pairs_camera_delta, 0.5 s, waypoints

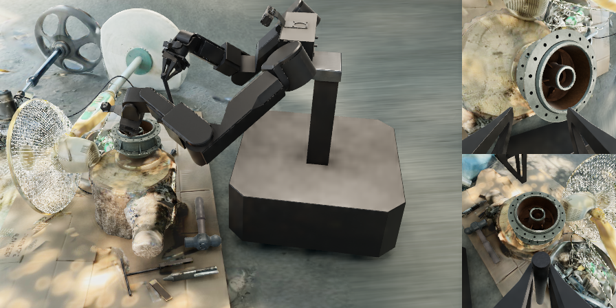R -247 -289 1980, -47 87 -16, -84 -38 38, 16. L -342 -92 1822, -18 47 86, 16 -85 50, 60. Base. Camera 1386, 0 -83 -56

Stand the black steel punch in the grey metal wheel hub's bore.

R: position x=-42 y=-1 z=-76 rotation rx=-12.0 ry=+2.0 rz=+7.5 grip=-16 | L: position x=+0 y=+0 z=+0 rotation rx=-0.1 ry=-0.1 rz=+0.0 grip=+1 | base forward=+0 left=+0 turn_left=+0.0
